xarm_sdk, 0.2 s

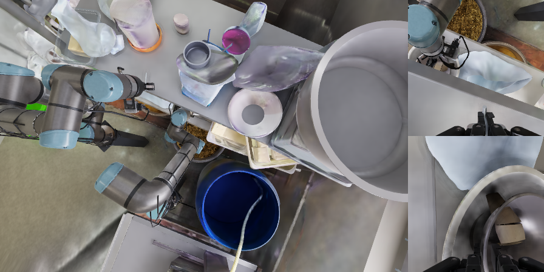R 579 -14 89, 45 16 -88, 82 32 48, 18. L 434 100 498, 27 26 -93, -68 73 0, 5. Camera 413 -270 1187, 6 6 -100, 70 -72 0
right.set_servo_cartesian([578.9, -14.5, 88.9, 151.3, 0.7, 111.3])
right.set_gripper_position(171)
left.set_servo_cartesian([433.8, 100.0, 497.9, 179.9, 22.0, -136.9])
left.set_gripper_position(48)

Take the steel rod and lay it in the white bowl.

right.set_servo_cartesian([569.2, -18.1, 107.7, 148.7, 0.6, 111.2])
right.set_gripper_position(170)
left.set_servo_cartesian([433.9, 99.9, 497.7, 179.9, 22.0, -136.9])
left.set_gripper_position(0)
